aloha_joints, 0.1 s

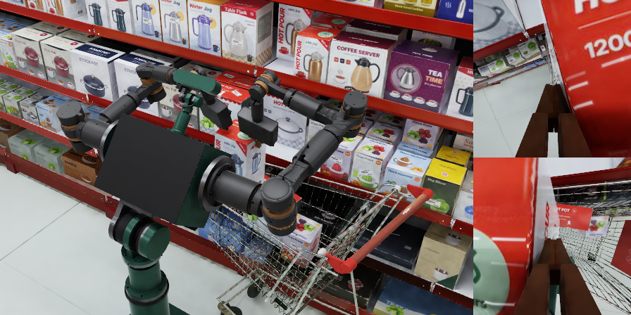R joints 57 81 10 -96 89 91 90, 534 -95 212, 33 15 -93, 1 -99 -16, 0. L joints -54 94 -16 -97 -85 102 -83, 541 68 213, 33 -9 -94, -32 -95 -2, 0. Base. Head 0 39. Camera -827 -906 1237, 69 46 -56, 55 -83 0
[-0.936, 1.649, -0.280, -1.701, -1.491, 1.779, -1.442, 0.00, 0.994, 1.419, 0.182, -1.676, 1.547, 1.596, 1.566, 0.00, 0.000, 0.000, 0.000, 0.000, 0.676]

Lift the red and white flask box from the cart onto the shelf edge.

[-0.999, 1.652, -0.304, -1.588, -1.503, 1.795, -1.369, 0.00, 1.027, 1.417, 0.219, -1.559, 1.553, 1.622, 1.427, 0.00, 0.000, 0.000, 0.000, 0.000, 0.676]
